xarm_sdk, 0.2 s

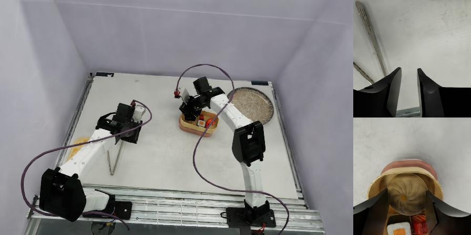R 449 -23 91, 17 57 -80, 95 -31 -1, 48. L 291 224 121, 48 -13 -87, -26 -96 0, 25. Camera -123 32 950, 54 0 -84, 5 -100 3
right.set_servo_cartesian([449.0, -22.7, 90.7, -179.0, -36.6, 71.6])
right.set_gripper_position(492)
left.set_servo_cartesian([291.2, 223.7, 121.0, 179.8, -30.0, -15.1])
left.set_gripper_position(258)

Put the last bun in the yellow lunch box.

right.set_servo_cartesian([448.9, -19.8, 86.8, -180.2, -37.1, 72.8])
right.set_gripper_position(434)
left.set_servo_cartesian([291.3, 223.7, 121.3, 179.8, -30.1, -15.1])
left.set_gripper_position(265)
